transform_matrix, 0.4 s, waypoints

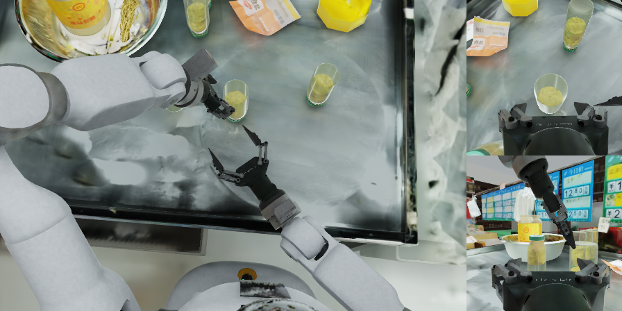R 426 91 148, 76 64 0, 64 -76 0, 95. L 523 102 164, 29 -38 -88, -79 -61 0, 83. Camera 93 45 1263, 25 2 -97, 9 -100 0
right matrix: 0.002 0.644 0.765 0.426 0.000 -0.765 0.644 0.091 1.000 -0.001 -0.001 0.148; gripper: 0.095
left matrix: 0.535 -0.795 0.286 0.523 -0.700 -0.607 -0.376 0.102 0.472 0.001 -0.882 0.164; gripper: 0.083

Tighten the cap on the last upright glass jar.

right matrix: 0.000 0.644 0.765 0.486 0.002 -0.765 0.644 0.185 1.000 0.002 -0.001 0.115
left matrix: 0.786 -0.428 0.447 0.516 -0.371 -0.904 -0.213 0.240 0.495 0.001 -0.869 0.212
